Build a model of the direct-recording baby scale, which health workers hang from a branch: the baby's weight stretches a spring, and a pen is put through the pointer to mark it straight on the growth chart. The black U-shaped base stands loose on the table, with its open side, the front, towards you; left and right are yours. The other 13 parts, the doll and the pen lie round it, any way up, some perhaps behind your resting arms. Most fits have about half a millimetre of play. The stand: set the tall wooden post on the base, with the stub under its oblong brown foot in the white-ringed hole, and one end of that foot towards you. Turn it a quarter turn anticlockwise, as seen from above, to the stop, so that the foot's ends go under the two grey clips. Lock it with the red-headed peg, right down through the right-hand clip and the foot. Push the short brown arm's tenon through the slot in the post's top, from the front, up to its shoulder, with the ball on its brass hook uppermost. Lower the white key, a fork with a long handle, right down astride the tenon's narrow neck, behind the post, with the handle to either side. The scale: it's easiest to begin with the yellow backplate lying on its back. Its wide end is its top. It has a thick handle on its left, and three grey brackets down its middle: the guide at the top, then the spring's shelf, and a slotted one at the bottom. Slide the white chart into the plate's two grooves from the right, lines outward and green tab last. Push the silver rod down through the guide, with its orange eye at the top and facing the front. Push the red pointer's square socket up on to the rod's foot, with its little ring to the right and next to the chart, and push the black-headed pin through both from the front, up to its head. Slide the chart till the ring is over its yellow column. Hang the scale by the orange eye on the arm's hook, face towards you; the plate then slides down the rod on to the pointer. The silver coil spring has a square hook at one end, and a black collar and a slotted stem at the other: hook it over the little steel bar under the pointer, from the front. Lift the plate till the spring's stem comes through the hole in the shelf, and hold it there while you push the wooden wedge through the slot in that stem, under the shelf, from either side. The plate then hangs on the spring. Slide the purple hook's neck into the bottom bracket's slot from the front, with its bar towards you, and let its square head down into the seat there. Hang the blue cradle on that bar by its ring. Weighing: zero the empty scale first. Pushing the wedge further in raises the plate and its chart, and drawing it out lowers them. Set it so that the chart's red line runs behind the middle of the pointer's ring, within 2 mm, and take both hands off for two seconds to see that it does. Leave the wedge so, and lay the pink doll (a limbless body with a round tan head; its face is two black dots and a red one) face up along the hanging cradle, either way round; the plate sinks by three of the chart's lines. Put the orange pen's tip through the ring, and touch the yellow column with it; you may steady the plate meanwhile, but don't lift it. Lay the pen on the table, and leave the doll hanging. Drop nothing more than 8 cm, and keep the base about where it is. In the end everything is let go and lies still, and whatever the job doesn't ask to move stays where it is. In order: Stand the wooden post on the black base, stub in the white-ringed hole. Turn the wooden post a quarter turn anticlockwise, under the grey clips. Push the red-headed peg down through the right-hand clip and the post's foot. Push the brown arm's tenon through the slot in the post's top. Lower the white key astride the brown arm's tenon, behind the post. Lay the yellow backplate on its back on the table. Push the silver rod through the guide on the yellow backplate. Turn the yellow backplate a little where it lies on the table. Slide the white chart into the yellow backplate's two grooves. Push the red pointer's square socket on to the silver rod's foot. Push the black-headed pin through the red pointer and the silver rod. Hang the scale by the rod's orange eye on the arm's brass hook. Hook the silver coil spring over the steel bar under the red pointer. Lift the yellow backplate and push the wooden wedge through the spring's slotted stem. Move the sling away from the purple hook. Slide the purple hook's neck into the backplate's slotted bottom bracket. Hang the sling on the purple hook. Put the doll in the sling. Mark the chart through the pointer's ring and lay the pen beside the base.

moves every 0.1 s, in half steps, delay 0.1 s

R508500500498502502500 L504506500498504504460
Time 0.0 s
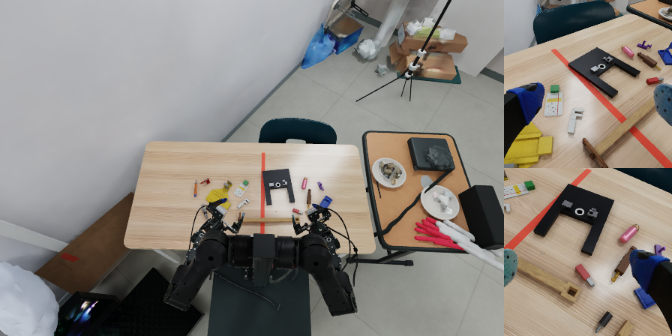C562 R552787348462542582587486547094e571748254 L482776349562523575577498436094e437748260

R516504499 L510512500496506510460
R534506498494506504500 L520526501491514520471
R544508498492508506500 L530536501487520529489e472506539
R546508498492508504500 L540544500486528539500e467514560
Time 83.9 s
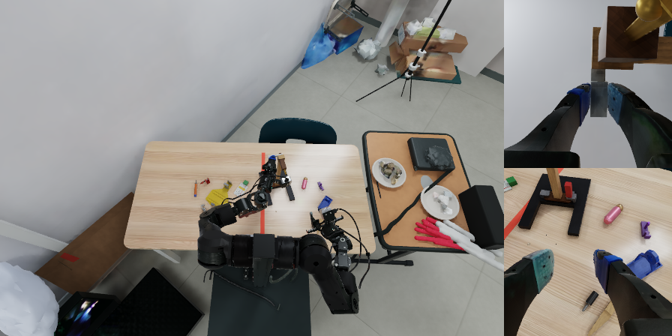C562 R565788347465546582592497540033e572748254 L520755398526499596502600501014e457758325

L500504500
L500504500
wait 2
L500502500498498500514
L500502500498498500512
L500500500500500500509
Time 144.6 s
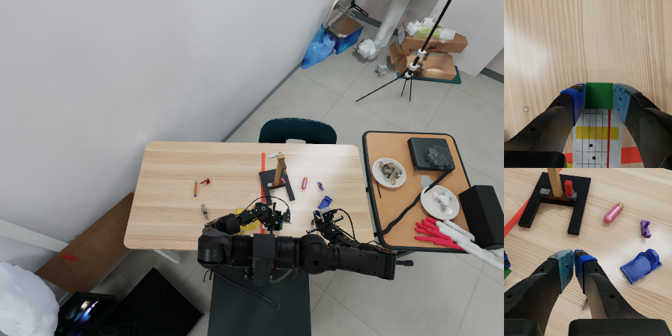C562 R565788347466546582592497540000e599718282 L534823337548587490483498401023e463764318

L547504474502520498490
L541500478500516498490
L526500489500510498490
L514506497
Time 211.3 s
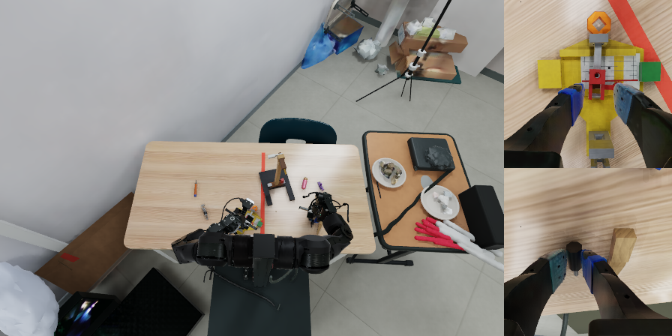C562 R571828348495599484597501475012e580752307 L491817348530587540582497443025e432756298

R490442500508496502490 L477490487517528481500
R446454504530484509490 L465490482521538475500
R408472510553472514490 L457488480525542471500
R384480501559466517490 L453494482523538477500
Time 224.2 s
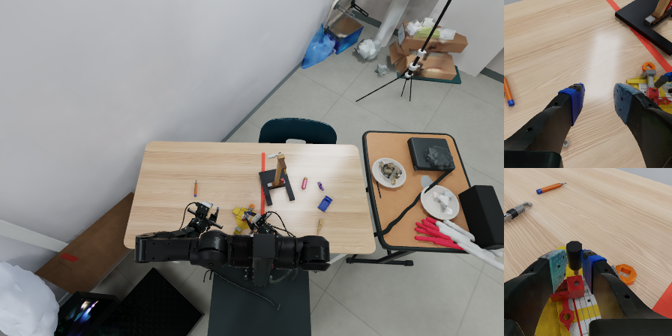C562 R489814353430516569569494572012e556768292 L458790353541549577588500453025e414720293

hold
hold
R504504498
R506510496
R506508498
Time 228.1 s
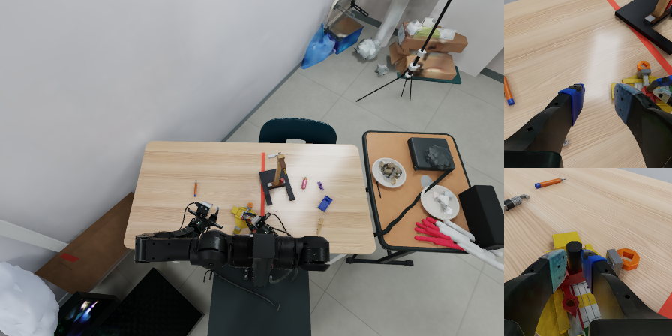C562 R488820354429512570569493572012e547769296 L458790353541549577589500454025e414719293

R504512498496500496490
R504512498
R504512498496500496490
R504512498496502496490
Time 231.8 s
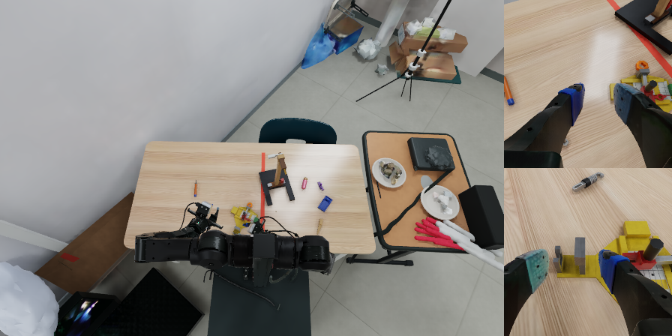C562 R483815334415534540542497591042e564766290 L458790353541549577589500454025e414719293

R500496504
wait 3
R492512508500500500483
R485520513500500500483
R485524513500502500491
R492516504
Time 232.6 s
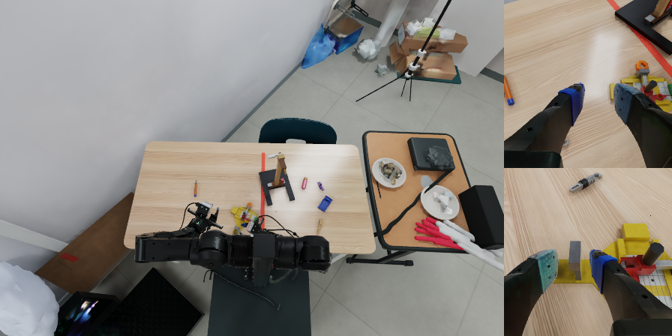C562 R481817336415533541542497591026e561767291 L458790353541549577589500454025e414719293

R496516502
R494516502
R492516502
R492516500
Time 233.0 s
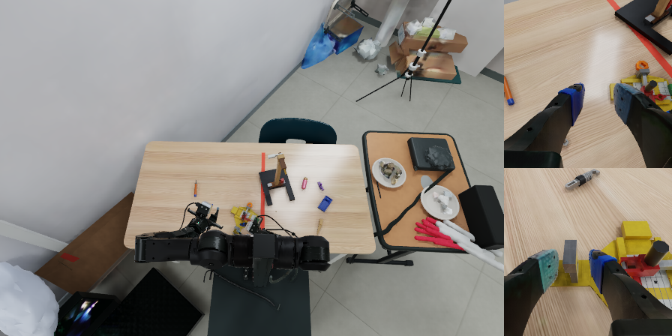C562 R480819337415533541543497590026e558768293 L458790353541549577589500454025e414719293

R494516500
R492516500
R494512498
R498506496498498498475
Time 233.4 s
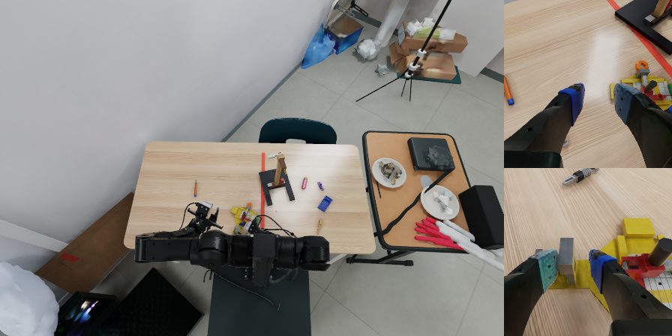C562 R479822338415533542543497590026e556768294 L458790353541549577589500454025e414719293

R500504496498498500475
R500502498500500500489
R500502498500500498490
R500502496500500498490
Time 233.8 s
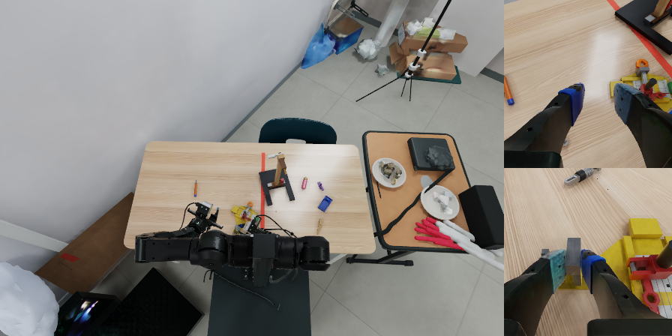C562 R479822338415533541542497591011e555768294 L458790353541549577589500454025e414719293

R500502496500498500490
hold
hold
hold
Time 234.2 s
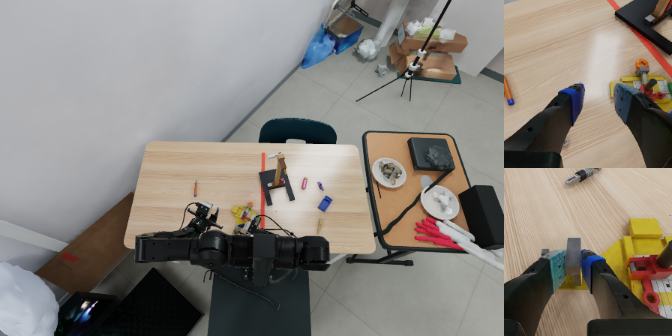C562 R479822338415533541542497591011e556768294 L458790353541549577589500454025e414719293

hold
R500470500500498504490 L508500500506510502539
R498440498498498506490 L516500499510520504539
R494422504501498512490 L516502501512518503525
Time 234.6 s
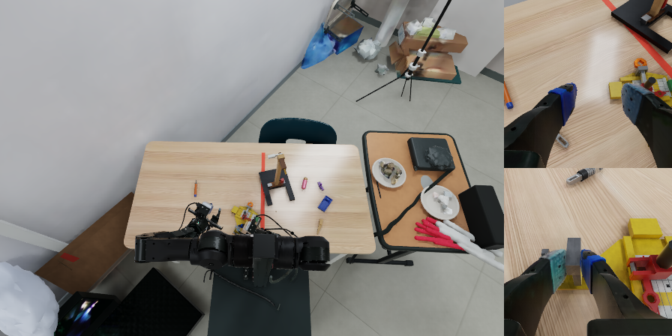C562 R480819337415535539541498591011e558767294 L459791352545548575585503447057e414720293

R494420504503492524490 L520502503516522503507
R502422508504488534490 L524502503518528503500
R531440513519494517490 L522502503518530503500
R553452516534500500490 L524502505520530505500
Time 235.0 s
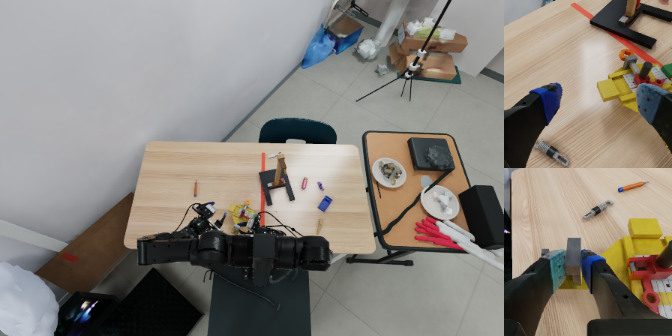C562 R482805336408521534534497594011e567764293 L465792351561540569570513430064e414726292

R557464511538504492490 L524502505520530505500
R552472508538506492490 L524500505518530503500
R550478502538504492490 L524502505518528505500
R550480502536504492490 L524502505520528505500
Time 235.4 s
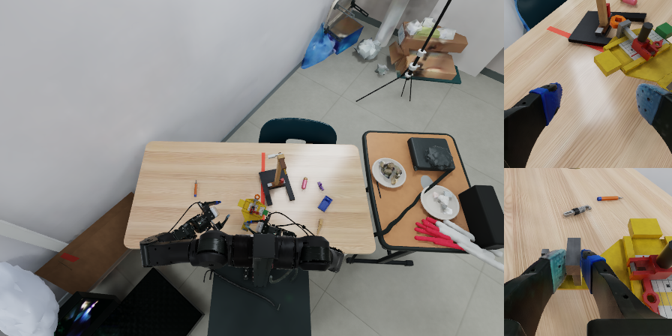C562 R492803336410519540534473590011e574761290 L470792351572535559554524420064e415730292

R544486496536502488490e525482477 L526502503520530503500
R540490490535498486490e521484479 L524502503518530505500
R533496482533492486490 L526504503518530505500
R527500479531490485490 L526502503518530503500
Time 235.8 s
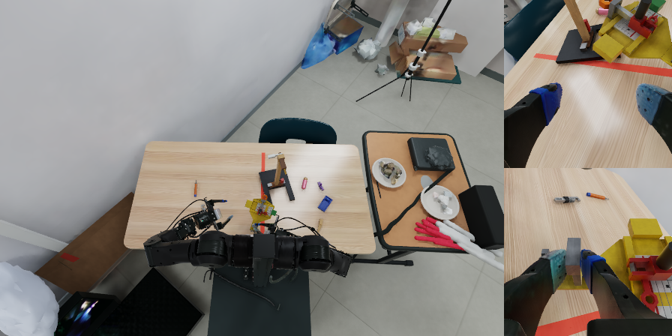C562 R502803333412521542526447581011e579757287 L476793351585530544531539413064e418737294

R525504473531488483490 L526504503518530503500
R521506469529486483490 L524504503518530505500
R511500481518492491490 L516502503510516504500
R500494496506498500490 L516500505512518501500
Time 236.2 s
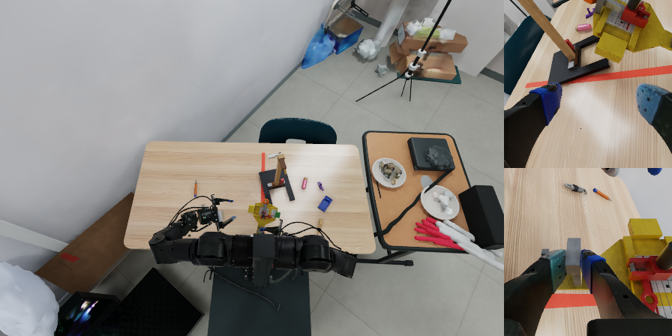C562 R506806328411525539514434574011e582755286 L480793351590529533516548414064e420741297

R496490502 L524502499516528503500
R494488502 L526502503516528503500
R496488504 L522502503514522503500
R496490502 L518502503512518503500
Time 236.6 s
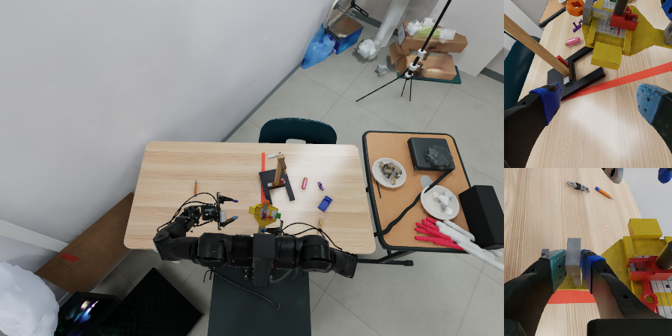C562 R506806328411525539514433573011e582754286 L485794351594530517497558418064e422744301

R498492502 L512500501506512502500
R498494502 L510498502506510500500
L514502499508516502500
L518502501510518504500
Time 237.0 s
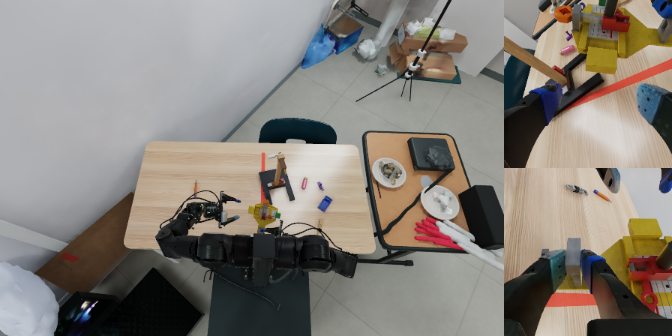C562 R506805328411524539514433573011e582754286 L486794350595530511489561421064e423745303

L514500503510514502500
L508498504506508500500
L504500502
hold
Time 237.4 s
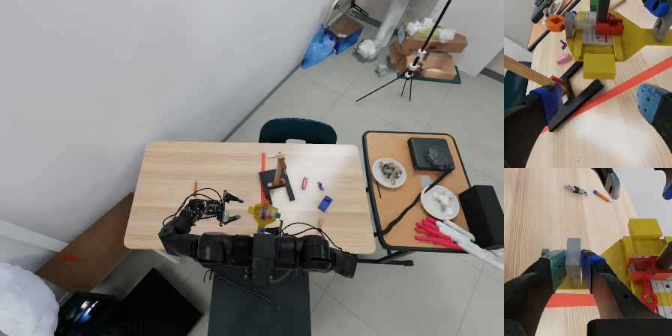C562 R505805328411524539514433573011e582754286 L488794351595531506484564425064e425746306

hold
hold
L516504499500502498486
L526508499500504498486
L526508497500504498492
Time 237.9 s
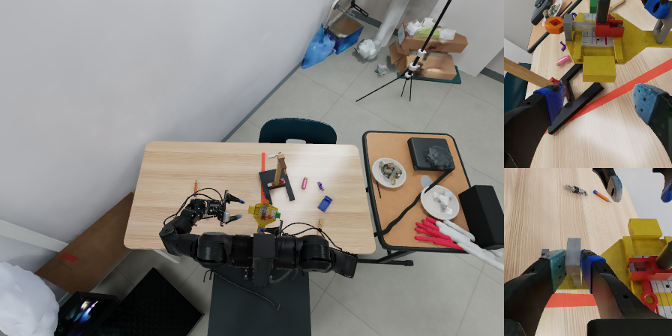C562 R505805328411523539514433573011e582754286 L492795350596529504483564425051e426747306

L512504501
L510506504
L512506503
L516506501
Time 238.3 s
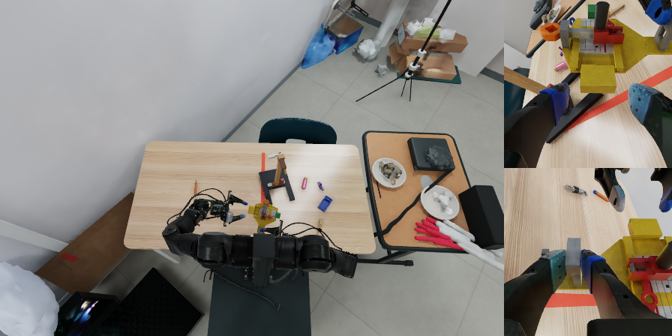C562 R505805328411523539514433573011e582754286 L494796350596529503483564425050e427749307

L516504501
L516504501
L514504501
L508502502
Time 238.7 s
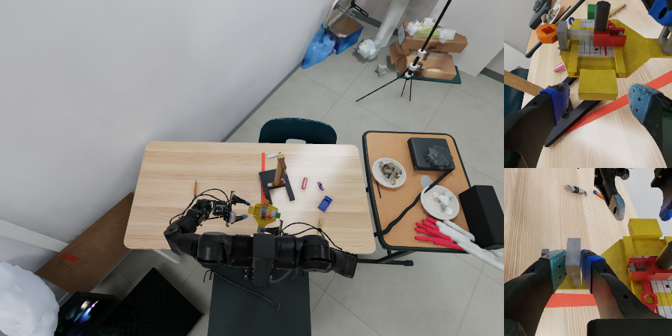C562 R505805328411523539514433573011e582754286 L496797350596529504483564425050e428750308

hold
hold
hold
L506502502
L512504503
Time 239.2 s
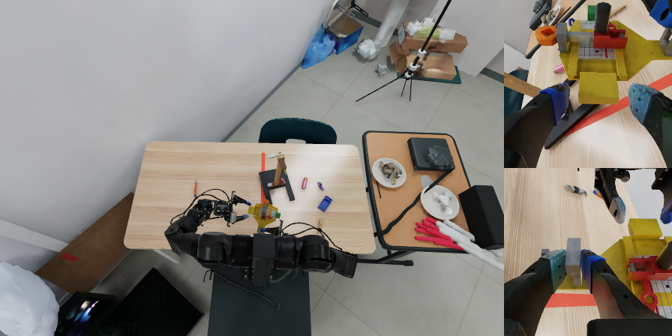C562 R505805328411523539514433573011e582754286 L497797351596529504483564425050e429750308

L514504503
L508504502500500500460
L500504502500498500460
L498502502500498500464
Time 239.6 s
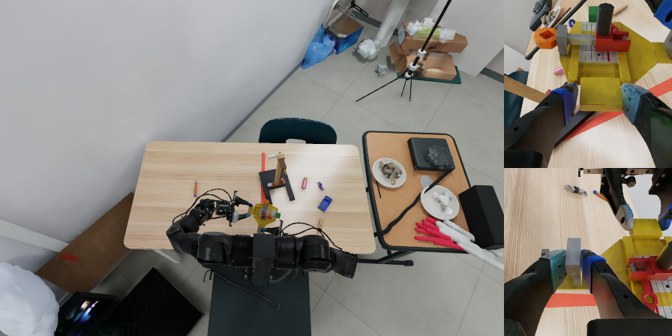C562 R506805328411523539514433573011e582754286 L499797351596529503483564425034e430751308

L498502502500498500467
L500502502500500500467
L498502502500500500467
hold
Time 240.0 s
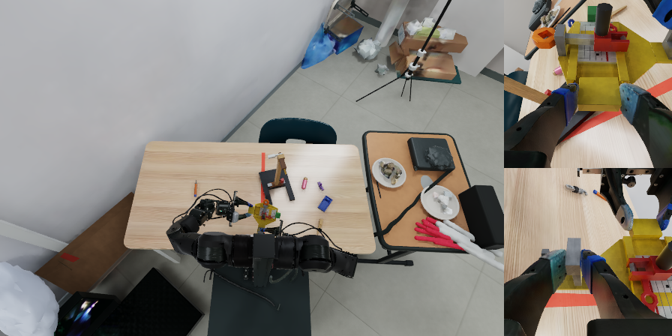C562 R506805328411524539514433573011e582754286 L499798351596529503483564425034e430751308

hold
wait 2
R500500500500500502514
R500500500500500502514
R500504500500502500511
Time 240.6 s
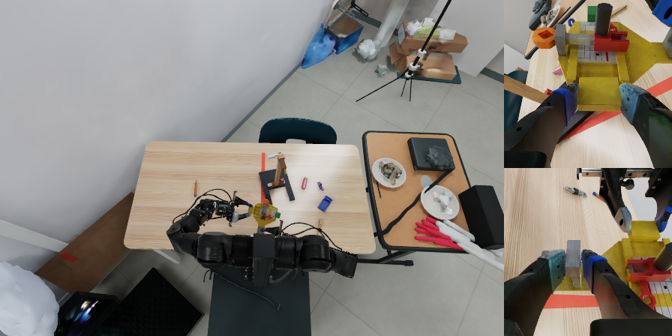C562 R505804328410521538515432572022e582754286 L498799351595531504482564425034e430751308

R504508500 L506492496
R504506502 L506492496
R504506500 L504494498
R502506500 L502496498
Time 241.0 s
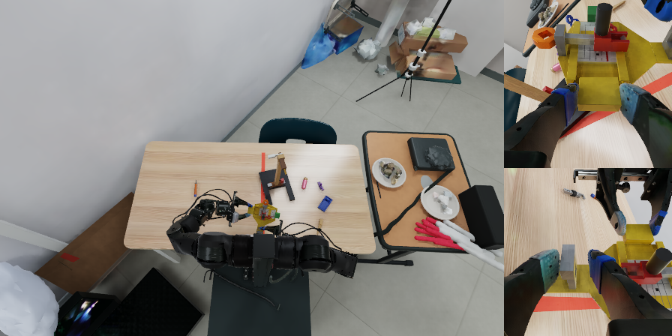C562 R505804328411522539515432572024e583753286 L498799351595530504483564425034e430751308

R528494489
R553484480
R565480475
R552464502502504500500 L510490506508494500490
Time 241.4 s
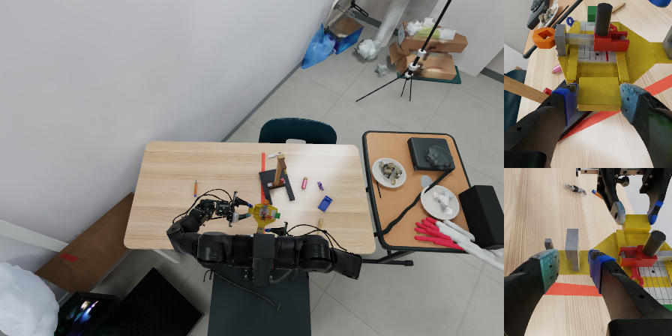C562 R514802325411523539515433572024e587749284 L499798351595530503483564425034e430751308

R541450522502508500500 L519480513518490501490
R535444530504510502500 L523476515522490499490
R535444532504508502500 L523476513522490499490
R535446532502508502500 L523478513522490501490
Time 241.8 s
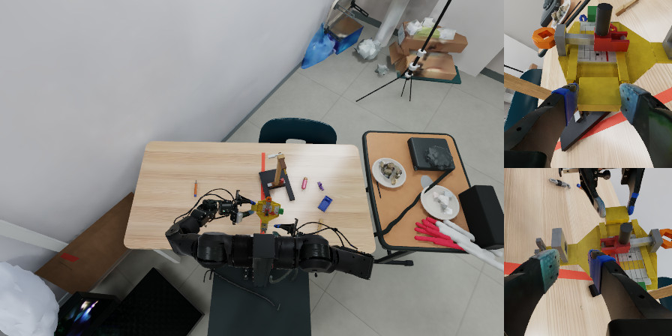C562 R522793330414522545520432570024e593740284 L503794354595528514488574434034e429751307

R532444535502508502500 L521478513522490501490
R531444533504508502500 L521476515522490499490
R534442535504510502500 L523476513522488499490
R532444535504508500500 L523476515522488501490
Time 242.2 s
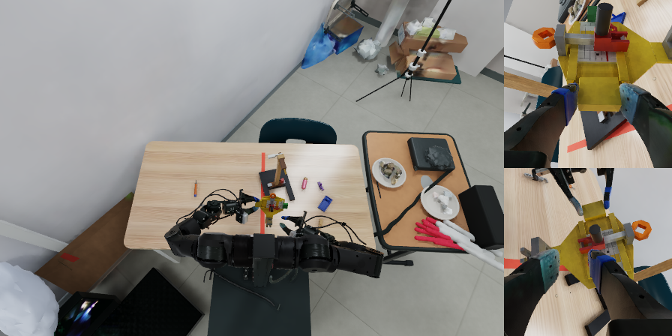C562 R530781338417521553526431568024e597730285 L508789358593526527492584446034e429752305

R530444535504508500500 L523476513522490501490
R534442537504508502500 L525472517524490499490
R531444533504508502500 L525474515522490497490
R531444533504508500500 L525472515522488497490
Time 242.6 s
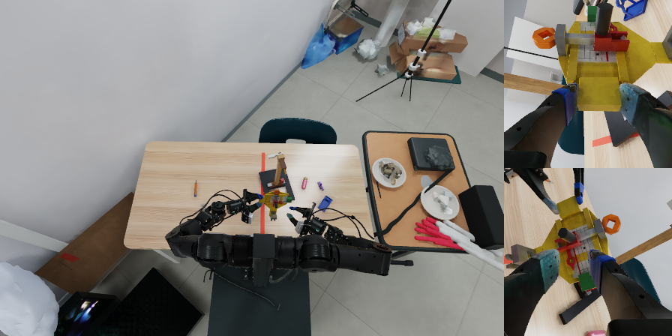C562 R536772344421520558530430565024e599721285 L512784360591522535495590457034e430753305

R532442535504508500500 L525472515524488499490
R532442535506506500500 L525472515524490499490
R529444533504506502500 L525472517522488499490
R531444533504508502500 L525472517522488497490
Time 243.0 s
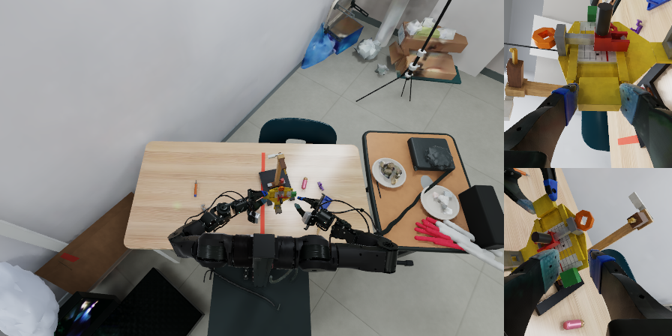C562 R543761351425519563535429562024e599712286 L516780363588516544497596472034e432755305

R529446531504508500500 L525472513522490497490
R515466517 L514484507514494499490
R502484506 L519480511518492497490e520516495
R496494500 L523474517524488499490e526520495
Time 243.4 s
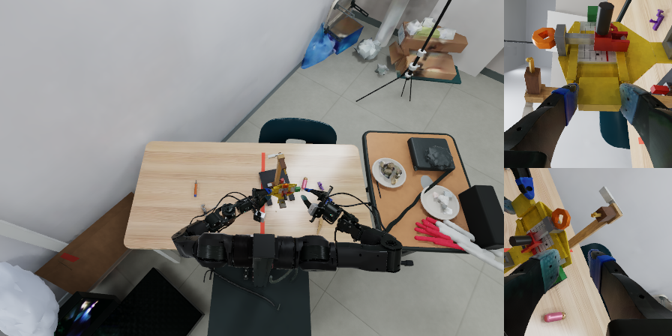C562 R548755355428518567536428559024e599707286 L521775366586509551498599486034e435758305

R496494500 L521472517520486497490
R496494500 L505482520510492498490
R496494500 L499490522504496498490
R498496500 L493494524
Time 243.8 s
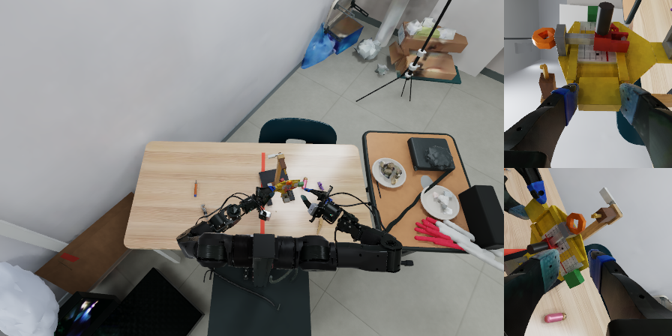C562 R548754355428518567537428559024e599707286 L522773368584506555499600491034e438759305

L495492518
L497492516
L497494518
L495492522
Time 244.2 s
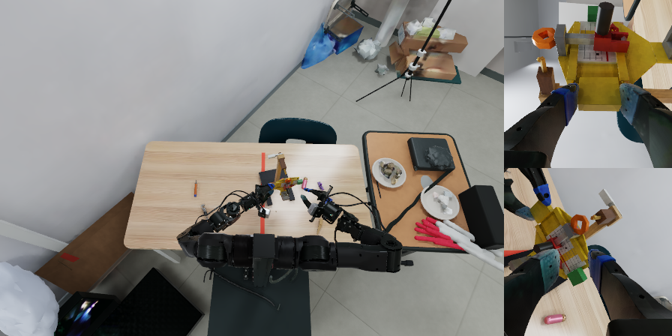C562 R547754355427518566537428559024e599707286 L522773371583506555499600491034e438759307

L495492522
L497492516
L498494510
L500494506
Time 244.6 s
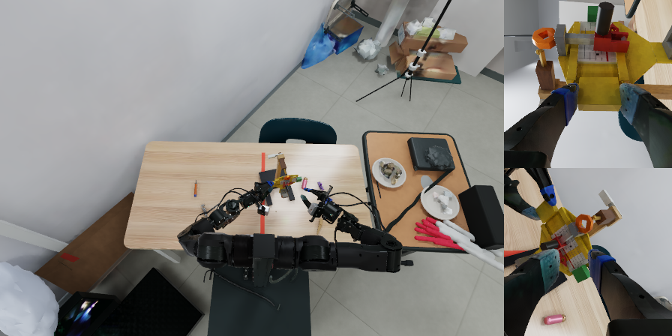C562 R547754355427518566537428559024e599707286 L521773373583506555499600491034e439759308

L500494506
L498494506
L498494506
L498494506
L500496504
hold
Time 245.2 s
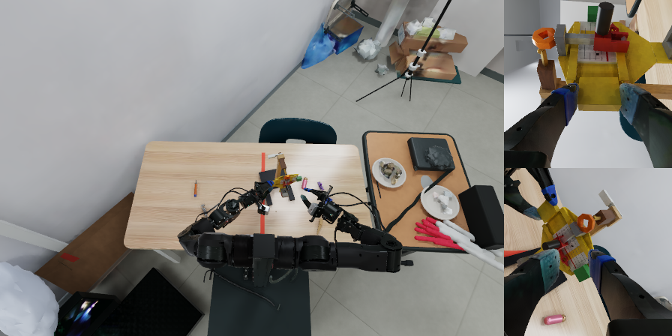C562 R547754355427517566537428559024e599707286 L521772373583505556499600492034e439759308

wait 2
L498496502502502498490
L496494504
L496494508502500496490
L494494506
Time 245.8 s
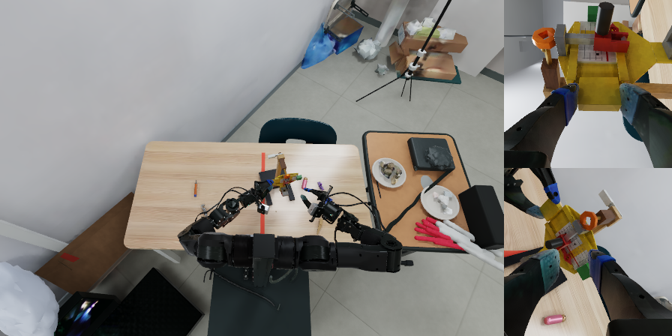C562 R547754355427517566537428559024e599707286 L521771375583502556501600494034e439759308

L496498504
hold
hold
hold
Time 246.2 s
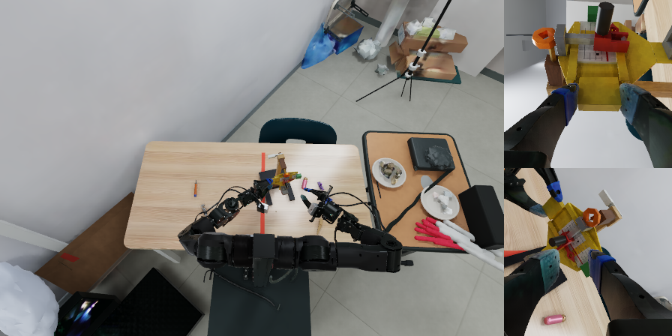C562 R547754355427517566537428559024e599707286 L520770375583502556502600494034e439759309

hold
L498502502
L498502504
L498500508
L499498512
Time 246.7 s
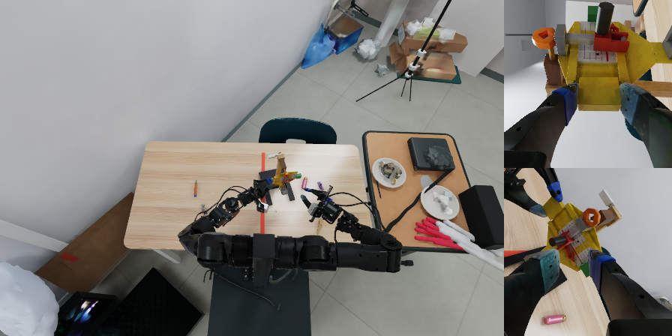C562 R547754355427517566537428559024e599707286 L520771376583502555502600494034e439759309

L499498514
L499498512
L499498512
L501498512
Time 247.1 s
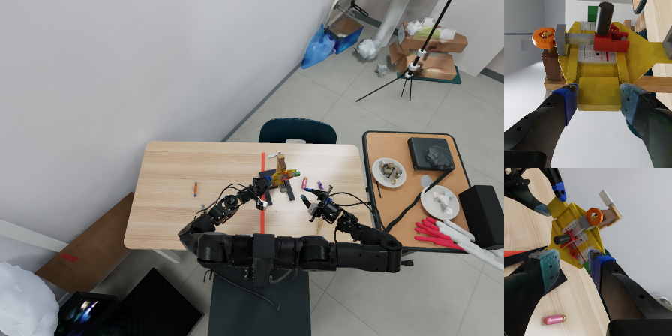C562 R547754355427517566537428559024e599707286 L519771378583503556501600494034e440759310

L501502512
L500508508
L500504504
hold
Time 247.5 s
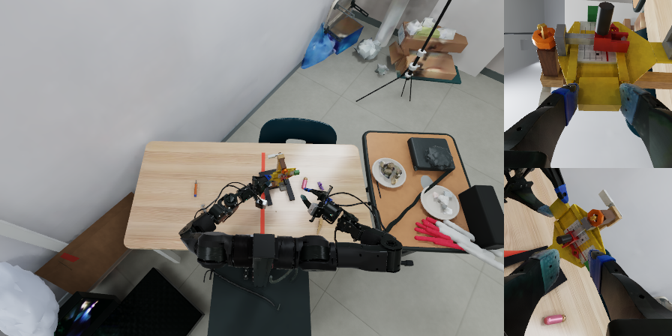C562 R547754355427517566537428559024e599707286 L519772380583503556501600493034e440759311

L504498500
L504498500
L504498500
hold
